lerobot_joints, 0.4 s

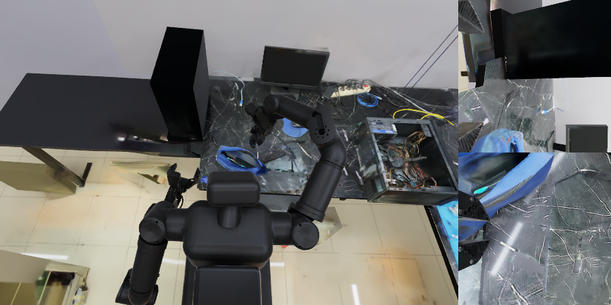R joints 59 -156 -53 -79 -148 63 -24, 486 -119 163, 7 6 -100, 51 -86 -2, 27. L joints 46 14 5 -147 12 23 -1, 369 223 118, 95 -15 -28, -15 -99 0, 108. Camera -174 -4 1212, 50 2 -87, 6 -100 1
{"right_j1.pos": 59.0, "right_j2.pos": -155.8, "right_j3.pos": -52.5, "right_j4.pos": -79.4, "right_j5.pos": -148.1, "right_j6.pos": 62.9, "right_j7.pos": -24.5, "right_grip.pos": 25, "left_j1.pos": 46.1, "left_j2.pos": 14.1, "left_j3.pos": 5.3, "left_j4.pos": -147.0, "left_j5.pos": 12.0, "left_j6.pos": 22.8, "left_j7.pos": -0.9, "left_grip.pos": 100}

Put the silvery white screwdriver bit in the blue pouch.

{"right_j1.pos": 62.0, "right_j2.pos": -156.4, "right_j3.pos": -45.7, "right_j4.pos": -77.2, "right_j5.pos": -164.2, "right_j6.pos": 51.5, "right_j7.pos": -35.8, "right_grip.pos": 26, "left_j1.pos": 46.1, "left_j2.pos": 14.1, "left_j3.pos": 5.3, "left_j4.pos": -147.0, "left_j5.pos": 12.0, "left_j6.pos": 22.8, "left_j7.pos": -0.9, "left_grip.pos": 100}
